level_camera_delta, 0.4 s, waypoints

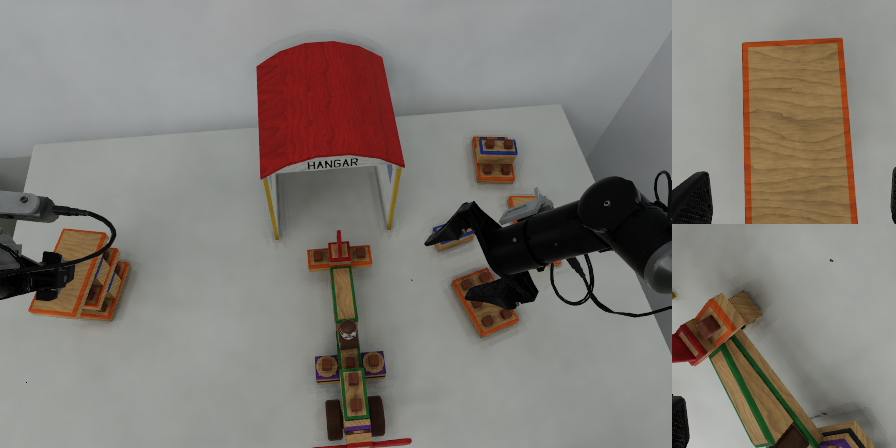R 159 631 306, -59 80 14, 61 55 -58, 92. L -374 598 285, 6 87 48, 99 0 -11, 74. Camera 772, 0 86 51, 100 0 0

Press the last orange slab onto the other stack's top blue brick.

R565537546526498467502 L500500500500500500501
